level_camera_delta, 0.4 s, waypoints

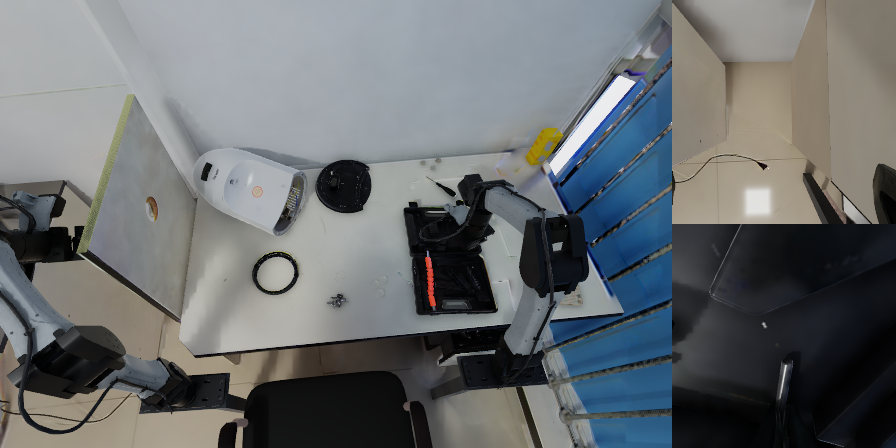R 370 930 465, 5 99 -10, 91 0 41, 4. L -575 656 339, -2 88 47, 100 -1 7, 98. Camera 956, -1 86 51, 100 1 0

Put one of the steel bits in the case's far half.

R493495516510499505497 L500500500
